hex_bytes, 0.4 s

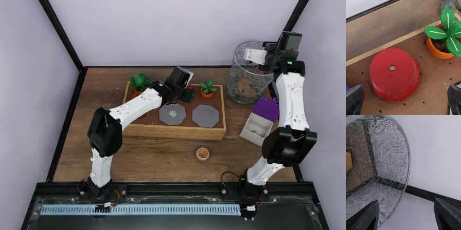R 376 581 662, 4 50 86, 2 -86 50, 55. L 55 746 599, 37 70 61, 86 -1 -51, 86. Camera 938, 0 85 53, 100 0 0

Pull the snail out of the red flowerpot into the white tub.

8008008008008008006817FA7CF8348107FE7F0145
